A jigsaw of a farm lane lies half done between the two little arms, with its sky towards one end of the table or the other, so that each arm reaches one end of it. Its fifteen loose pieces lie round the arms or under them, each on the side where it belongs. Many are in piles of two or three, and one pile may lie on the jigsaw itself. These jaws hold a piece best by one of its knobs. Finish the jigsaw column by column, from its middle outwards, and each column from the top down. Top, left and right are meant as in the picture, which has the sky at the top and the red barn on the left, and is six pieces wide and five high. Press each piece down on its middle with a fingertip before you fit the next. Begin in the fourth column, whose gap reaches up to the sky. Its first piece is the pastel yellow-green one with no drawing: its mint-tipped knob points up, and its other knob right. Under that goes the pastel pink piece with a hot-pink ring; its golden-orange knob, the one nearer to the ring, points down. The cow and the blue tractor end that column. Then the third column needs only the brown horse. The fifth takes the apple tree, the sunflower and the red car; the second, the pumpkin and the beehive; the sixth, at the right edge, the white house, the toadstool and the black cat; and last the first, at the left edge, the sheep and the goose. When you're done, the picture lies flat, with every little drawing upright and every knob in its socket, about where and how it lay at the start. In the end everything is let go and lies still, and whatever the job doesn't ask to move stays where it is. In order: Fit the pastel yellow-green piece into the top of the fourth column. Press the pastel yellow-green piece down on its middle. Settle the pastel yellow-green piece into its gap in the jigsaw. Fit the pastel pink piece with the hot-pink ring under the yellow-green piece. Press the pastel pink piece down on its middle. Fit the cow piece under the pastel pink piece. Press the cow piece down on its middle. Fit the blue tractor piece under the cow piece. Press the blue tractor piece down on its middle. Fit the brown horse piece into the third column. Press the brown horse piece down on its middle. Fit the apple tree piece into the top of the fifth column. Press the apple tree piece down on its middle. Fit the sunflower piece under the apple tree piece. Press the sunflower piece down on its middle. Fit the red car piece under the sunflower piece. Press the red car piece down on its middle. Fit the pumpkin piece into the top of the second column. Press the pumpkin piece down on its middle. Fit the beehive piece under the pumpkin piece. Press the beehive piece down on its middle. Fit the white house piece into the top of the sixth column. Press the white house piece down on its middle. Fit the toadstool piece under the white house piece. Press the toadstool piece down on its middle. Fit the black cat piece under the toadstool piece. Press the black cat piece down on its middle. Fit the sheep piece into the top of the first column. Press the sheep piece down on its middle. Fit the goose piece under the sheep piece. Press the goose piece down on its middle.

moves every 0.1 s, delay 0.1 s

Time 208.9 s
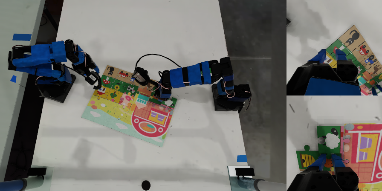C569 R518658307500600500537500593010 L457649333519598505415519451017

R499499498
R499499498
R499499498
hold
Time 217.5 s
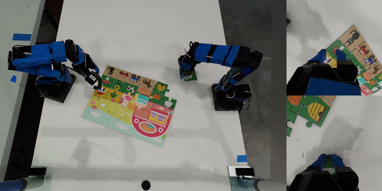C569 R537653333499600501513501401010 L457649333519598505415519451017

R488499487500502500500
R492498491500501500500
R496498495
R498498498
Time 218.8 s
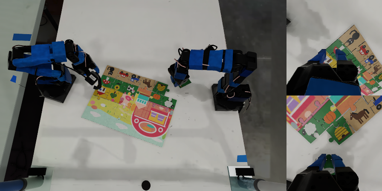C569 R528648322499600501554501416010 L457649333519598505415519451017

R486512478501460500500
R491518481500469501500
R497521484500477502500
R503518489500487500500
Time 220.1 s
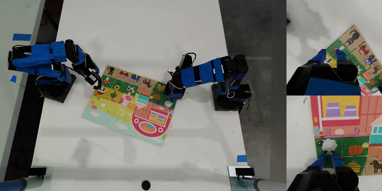C569 R525659311500600501592501462010 L457649333519598505415519451017

R499502499
hold
hold
hold
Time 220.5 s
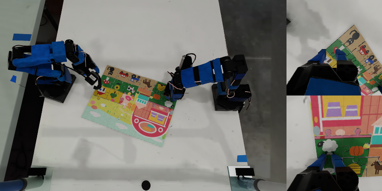C569 R525659311500600501593501462010 L457649333519598505415519451017

R500500500500499500514
R499500500500499501507
hold
hold
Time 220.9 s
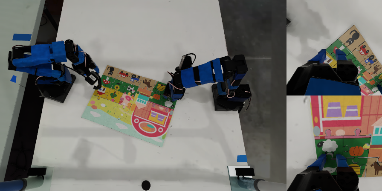C569 R525660311499600501593501463018 L457649333519598505415519451017

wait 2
R501497500
R503494499
R504493506500505500500
R501492514500510502500
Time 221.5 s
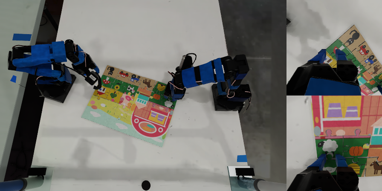C569 R525658311497600501593503463018 L457649333519598505415519451017

R500495522500514505500
R500499525500515506500
R500503519500511505500
R501506511500507504500
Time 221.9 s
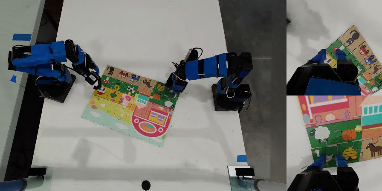C569 R526658319492600502585508449018 L457649333519598505415519451017

R504508505500504502500
R507509502
R507507501
R506506501
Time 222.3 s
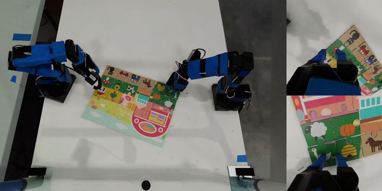C569 R526659320487599503584513447018 L457649333519598505415519451017

R505505501
R505505501499502497500
R498493502499502498500
R491482502
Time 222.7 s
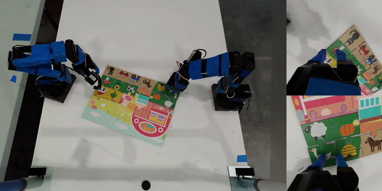C569 R527659320487599503584513447018 L457649333519598505415519451017

R492485502
R497494502
R501500502
hold
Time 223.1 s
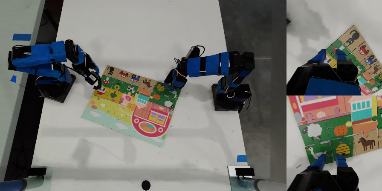C569 R524655321487599503584513447018 L457649333519598505415519451017

hold
hold
R502500500
hold
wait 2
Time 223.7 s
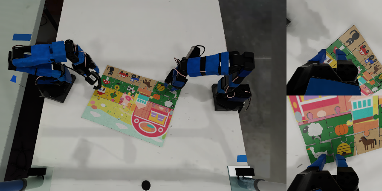C569 R525655321488599503583512446018 L457649333519598505415519451017

R505503506500504498482
R509506511499506496482
R515505515499510493491
R519502518498512492500
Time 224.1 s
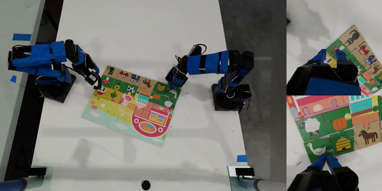C569 R528656325492600503578508438000 L457649333519598505415519451017

R514504513498508494500
R506507506499503497500
R502505502
R501502500
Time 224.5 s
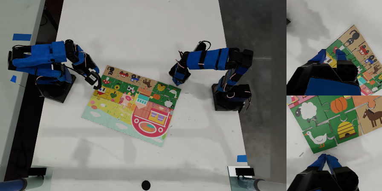C569 R532658329500600501573500431000 L457649333519598505415519451017

hold
hold
hold
R499504498500497500500
R497508496500497500500
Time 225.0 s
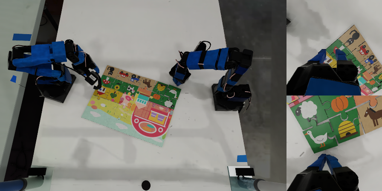C569 R532659329500600501573501431000 L457649333519598505415519451017

R498507497
R498503498
R497501497500497501500
R494499495500496501500
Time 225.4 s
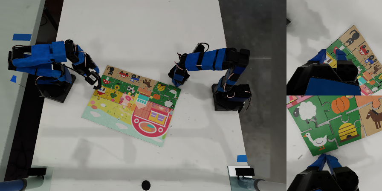C569 R532660328500600501574500433000 L457649333519598505415519451017

R495499496500496501500
R496499497
R496499497
R496500497500497500500
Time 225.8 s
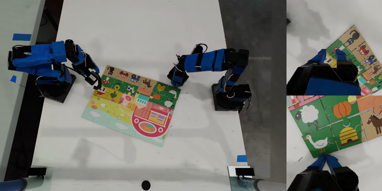C569 R530660327500600501576501435000 L457649333519598505415519451017

R498497500500500500500
R500494503500503500500
R500491502
R500489501
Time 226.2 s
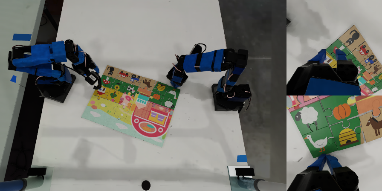C569 R530659327501600500576500435000 L457649333519598505415519451017

R499492501
R499496500
hold
hold
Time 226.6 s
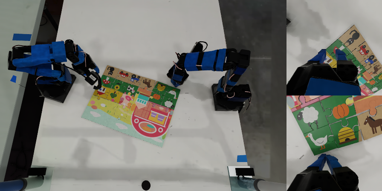C569 R530658327500600501576500435000 L457649333519598505415519451017

hold
hold
hold
hold
hold
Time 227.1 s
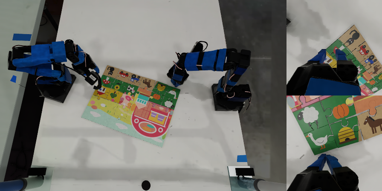C569 R530657327501600501576500435000 L457649333519598505415519451017

R494502489500492500500
R488503479500485500500
R487505480500486500500
R490508486500491499500
R497509492500496500500
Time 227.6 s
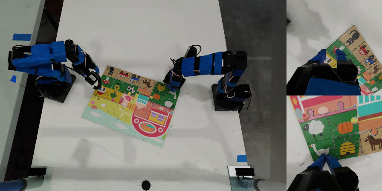C569 R526659320501600501585500447000 L457649333519598505415519451017

R504508497
R506508499
R505507499
R504505499
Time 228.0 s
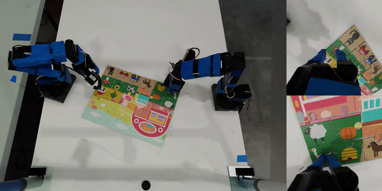C569 R526660319498600501585502448000 L457649333519598505415519451017

R503505499
R497493500
R490482501
R491485501
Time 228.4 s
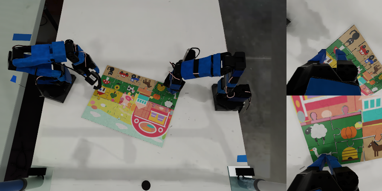C569 R525657320500600501585501448000 L457649333519598505415519451017

R496496500
hold
R501501499
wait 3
R500493500500499500530
R500485500500498500530
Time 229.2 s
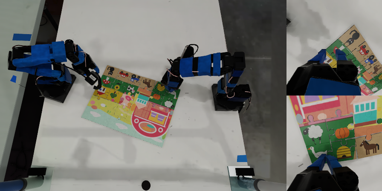C569 R524656320501600501585499448006 L457649333519598505415519451017

R507483501501491503523
R515483501502484507507
R526493498503478507500
R530498497504474508500
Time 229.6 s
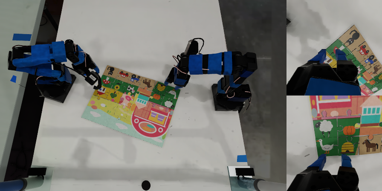C569 R530649318494600502595506468029 L457649333519598505415519451017

R528501497504476507500
R523501498504480507500
R518501499504485506500
R515502499503489505500
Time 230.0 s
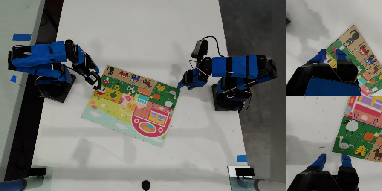C569 R540649317484599504599516499029 L457649333519598505415519451017

R510501499502493503500
R507501500501496501500
R503500501
hold
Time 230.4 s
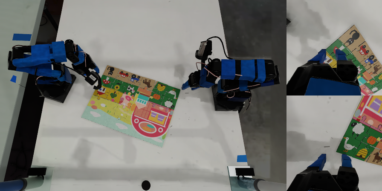C569 R543649316480598504598520507029 L457649333519598505415519451017

hold
hold
hold
hold
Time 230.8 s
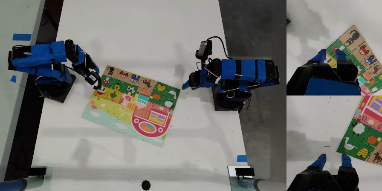C569 R543649316480598504598520507029 L457649333519598505415519451017

hold
hold
hold
hold
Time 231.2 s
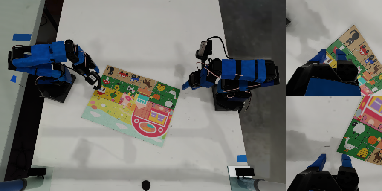C569 R543649317480598505598520507029 L457649333519598505415519451017

hold
hold
hold
hold
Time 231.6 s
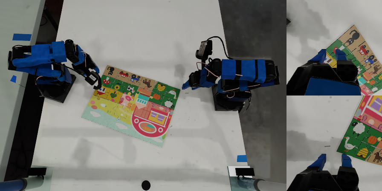C569 R543649317480598505598520507029 L457649333519598505415519451017

done
